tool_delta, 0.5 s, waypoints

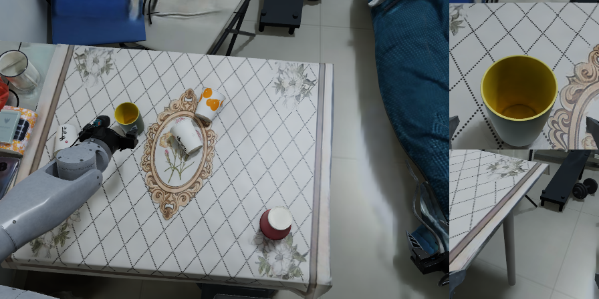R 459 887 129, -23 55 80, 96 -2 28, 81. L -283 957 411, 10 68 73, 99 -1 -13, 82. Camera 1095, 0 94 34, 100 0 0

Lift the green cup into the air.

L497496577504499498501
